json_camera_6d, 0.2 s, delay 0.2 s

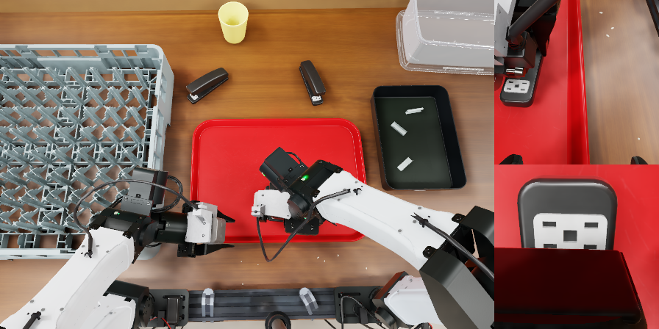R 111 115 751, 2 34 94, 10 -94 33, 29. L -39 136 672, 88 18 44, -4 95 -32, 47. Camera 785, 0 -31 -95
{"right": {"position": [0.111, 0.115, 0.751], "rotation": [-0.994, -0.093, 0.051, 0.105, -0.937, 0.334], "gripper": 0.029}, "left": {"position": [-0.039, 0.136, 0.672], "rotation": [0.480, -0.264, -0.837, -0.037, 0.947, -0.320], "gripper": 0.047}}

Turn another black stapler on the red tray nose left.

{"right": {"position": [0.109, 0.117, 0.759], "rotation": [-0.999, -0.045, 0.030, 0.052, -0.944, 0.327], "gripper": 0.000}, "left": {"position": [-0.040, 0.138, 0.673], "rotation": [0.481, -0.269, -0.835, -0.037, 0.945, -0.325], "gripper": 0.048}}
